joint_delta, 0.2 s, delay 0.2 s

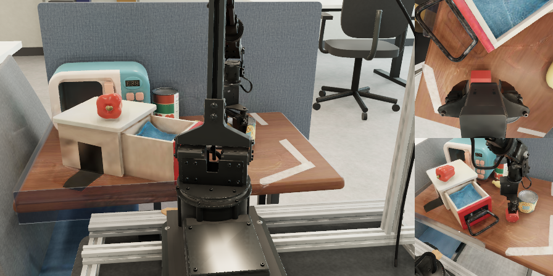R joints -13 13 24 2 55 -131, 297 -71 67, 2 -1 -100, 89 45 2, 53. Camera -523 65 379, 92 -10 -38, -11 -99 0

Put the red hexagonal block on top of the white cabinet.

R492506506504490484501
